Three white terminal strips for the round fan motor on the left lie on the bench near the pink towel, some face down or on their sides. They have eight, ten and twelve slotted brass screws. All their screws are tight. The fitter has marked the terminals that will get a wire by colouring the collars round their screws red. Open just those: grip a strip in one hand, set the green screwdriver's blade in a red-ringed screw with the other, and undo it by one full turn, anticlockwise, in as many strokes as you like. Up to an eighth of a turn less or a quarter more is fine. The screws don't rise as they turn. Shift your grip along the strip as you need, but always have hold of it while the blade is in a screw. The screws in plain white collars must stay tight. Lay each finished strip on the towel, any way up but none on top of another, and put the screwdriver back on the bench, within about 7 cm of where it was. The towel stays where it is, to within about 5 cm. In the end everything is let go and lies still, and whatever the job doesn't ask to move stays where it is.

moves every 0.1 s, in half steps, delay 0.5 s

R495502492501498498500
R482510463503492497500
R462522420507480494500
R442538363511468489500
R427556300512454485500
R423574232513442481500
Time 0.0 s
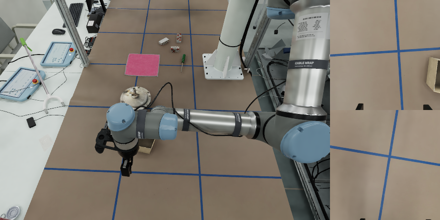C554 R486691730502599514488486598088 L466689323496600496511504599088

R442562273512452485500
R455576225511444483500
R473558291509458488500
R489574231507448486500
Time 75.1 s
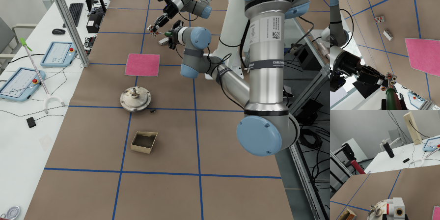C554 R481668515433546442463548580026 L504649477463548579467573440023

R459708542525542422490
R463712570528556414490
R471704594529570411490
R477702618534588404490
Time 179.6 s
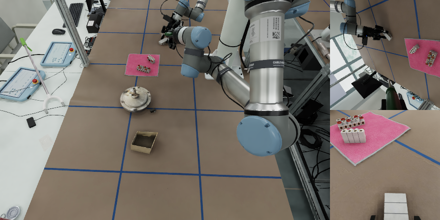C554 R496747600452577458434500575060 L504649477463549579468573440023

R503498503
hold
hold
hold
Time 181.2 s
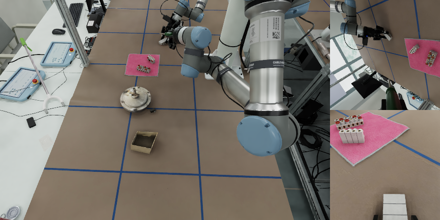C554 R495747600451577458435500576045 L504649477463549579468573440023

R500480500
R499470502
R500466504
R498462506
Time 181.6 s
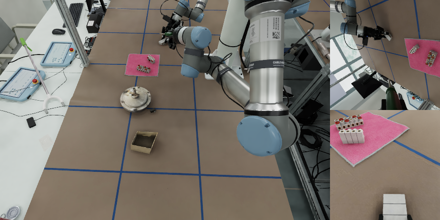C554 R495747599451577458435500576037 L504649477463549579468573440023

R498460506
R499468504
R499478504
R499488504
R499494504
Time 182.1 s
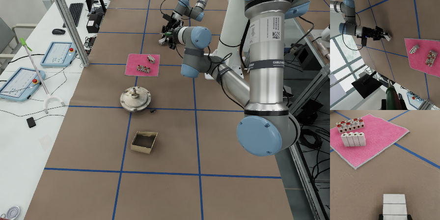C554 R496744599451577458435500576037 L504649477463549579468573440023

R498498506
R499500504
R499500504
hold
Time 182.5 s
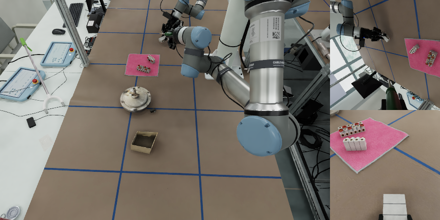C554 R496740599451577458435500576037 L504649477463549579468573440023

hold
hold
hold
hold
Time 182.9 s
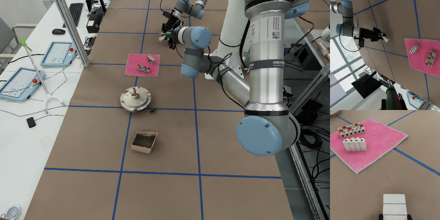C554 R495739599451577458435500576037 L504649477463549579468573440023

R500500496498500499490
R497496486492502499490
R494492470484506496490
R487486448475512493490
R482478427465518491490
R479470407454522485490
R476460387445526482490
R474450371434528477490
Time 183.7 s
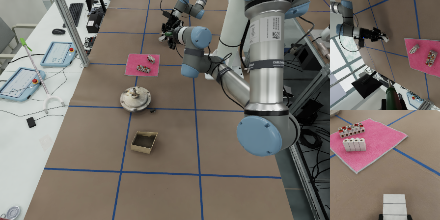C554 R495739599451576458435501576037 L504649477463549579468573440023

R472440357427530473490
R472428346420530468490
R472416340414528461490
R474404335410526456490
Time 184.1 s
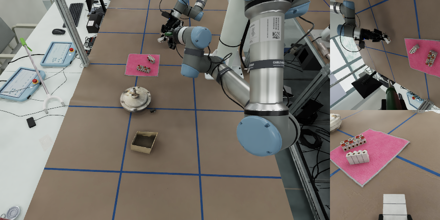C554 R494737591451572451440513579037 L504649477463549579468573440023

R475394333407522450490
R479384334406518448490
R482376337406514443490
R488368344405510441490
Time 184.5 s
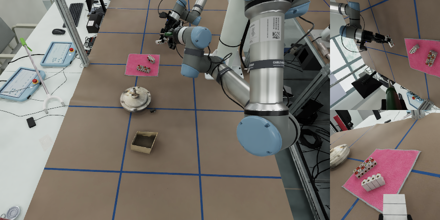C554 R490730575451561437453542578037 L504649477463549579468573440023

R491364352408504438490
R496360362410500437490
R499360371414494438490
R503362384418490439490
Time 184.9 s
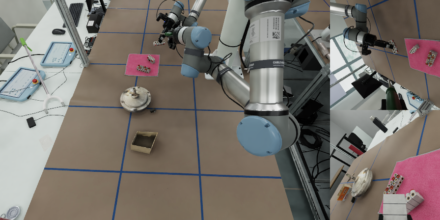C554 R487718555454543422472576558037 L504649477463549579468573440023

R507366396424486442490
R509372407429482444490
R511380419436480448490
R511390430445478454490
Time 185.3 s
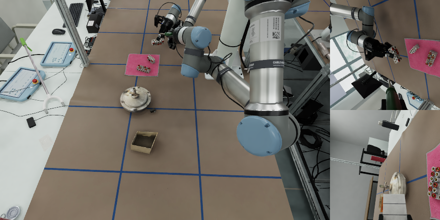C554 R486703537460521411496597525037 L504649477463549579468573440023

R511402442451480458490
R511418453459482466490
R509434465469484474490
R507452475477488481490
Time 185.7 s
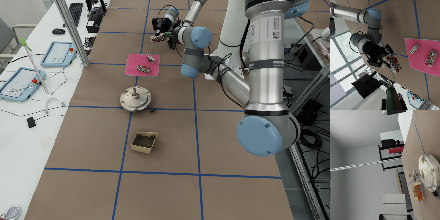C554 R487687524467500406520598493037 L504649477463549579468573440023

R504468484485492488490
R502482490492496493490
R500490494495498496490
R500494496
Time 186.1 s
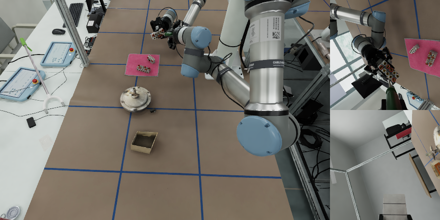C554 R488675516473485405538589475037 L504649477463549579468573440023

R499496497
hold
hold
hold
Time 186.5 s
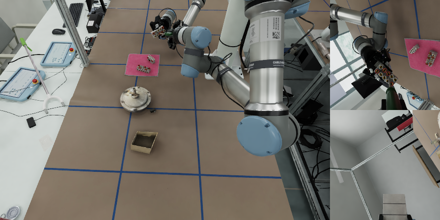C554 R489670514476480405544585470037 L504649477463549579468573440023

hold
hold
R501500498 L500500500509490482490
R500498496 L500500500517478466490
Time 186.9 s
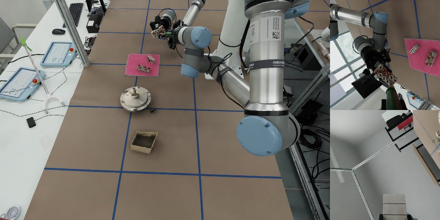C554 R489670514476479405545584470037 L504649477463549579468573440023

R500496494 L500500500525470452490
R500496494 L500502500525470452490
R500494494 L500502500518478464490
R500494494 L501504498511486476490
R500492494 L501502498505492487490
R500492494 L501502498503496493490
R500492494
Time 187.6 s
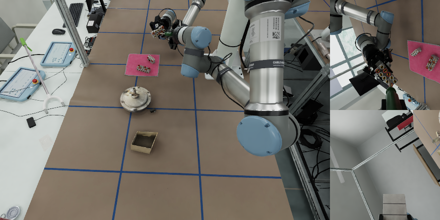C554 R489670514476479405545584470037 L504649477463548579480579442023

R500492494
R500492494
R500494494
R500494494
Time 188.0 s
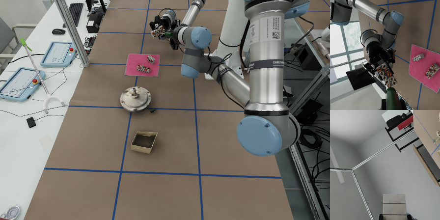C554 R488669513476479405545584470037 L504649477462548579494584446023

R500494494
R500494494
R500494494
R500494496
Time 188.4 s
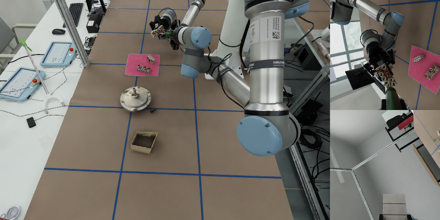C554 R488668512476479405545584470037 L504649477463548579496584447023

R500496496
hold
hold
hold
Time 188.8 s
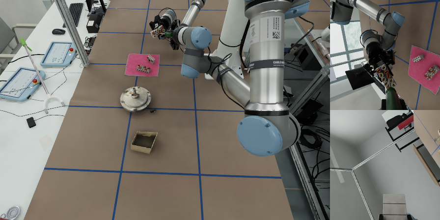C554 R488668512476479405545584470037 L504649477463548579496584447023

hold
hold
R502502501
R501500498
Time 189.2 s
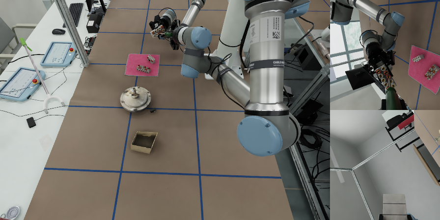C554 R488667511476479405545584470037 L504649477463548579496584447023

R501500496
R502500494
R503498493
R503498493
R505498491
R505498491
R505496491
R505496491
R505496491
R505496491
R505498493
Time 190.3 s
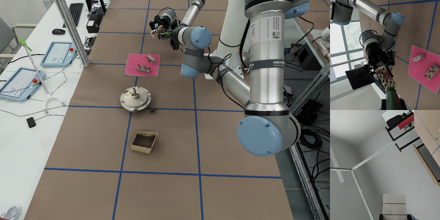C554 R488667510476479405545584470037 L504649477463548579496584447023

R504498495
R504498495
R503500497
R503500497
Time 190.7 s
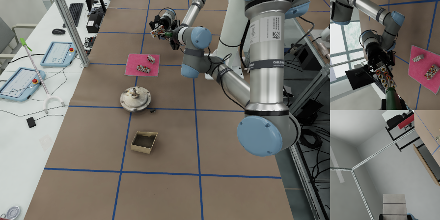C554 R489667509476479405545584470037 L504649477463548579496584447023

hold
hold
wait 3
R497500501
R496500500
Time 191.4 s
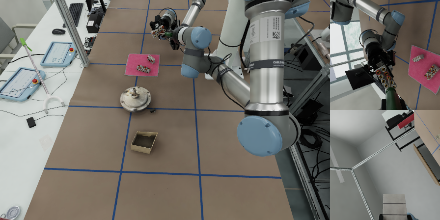C554 R489666509476479405545584470037 L504649477463548579496584447023

R494498500
R494498500
R494498500 L500500500517480466490
R494498500 L500500500533458429490
R496500500 L500500500549438397490
L500500500560424375490
L498500499564416362490
L498502499567414356490
L500502500568412352490
L500500500569410349490
L500500500572408348490
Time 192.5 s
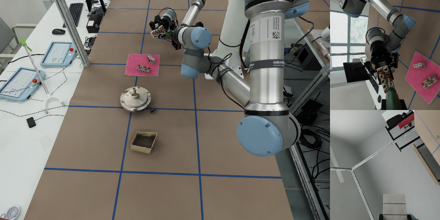C554 R489666508476479405545584470037 L504649477463548579523588458023

L498500499573406344490
L498502499575402340490
L498502499576402336490
L500502500577400333490
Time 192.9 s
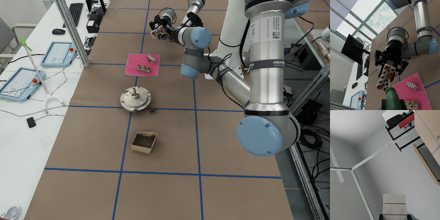C554 R488666508476479405545584470037 L504649477463548579576565496023

L500502500578398331490
L500500500580396327490
L500500500583394324490
L500500500584392320490
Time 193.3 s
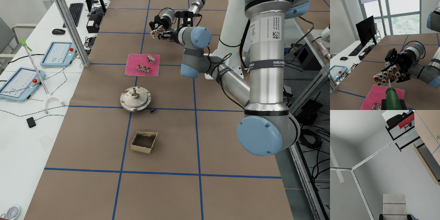C554 R488666508476479405545584470037 L504649477463548580593512536023

L498500499586390316490
L498500499586388314490
L498500499588386311490
L498500499589384307490
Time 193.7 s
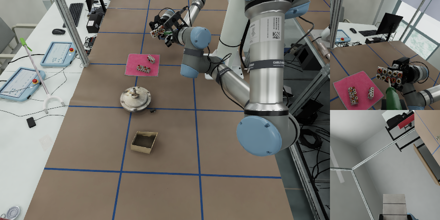C554 R488666508476479405545584470037 L504649477463548580565452559023

L498500499591382303490
L499500497592380300490
L499502497595376298490
L499502497596374295490
